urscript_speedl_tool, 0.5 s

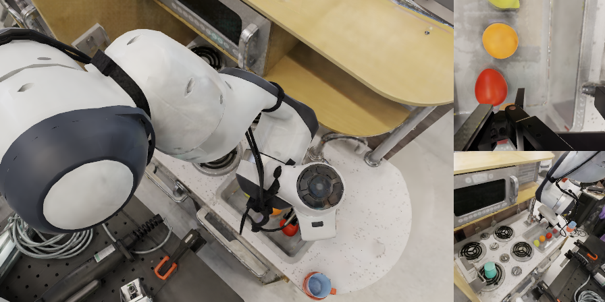R 187 868 222, 14 97 21, 62 -25 74, 70. Camera 960, 0 93 37, 100 0 0

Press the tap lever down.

speedl(in_tool([0.000, -0.001, 0.001, 0.00, 0.00, 0.00]), a=5)
rq_move(53)
